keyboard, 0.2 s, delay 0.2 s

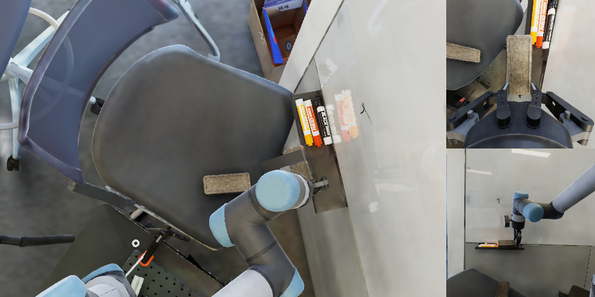R 197 1238 74, 34 94 5, 90 -34 27, 46. Camera 1410, 0 99 14, 100 0 0

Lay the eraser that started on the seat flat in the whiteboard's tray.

> d5 r2 s2 e1 x40
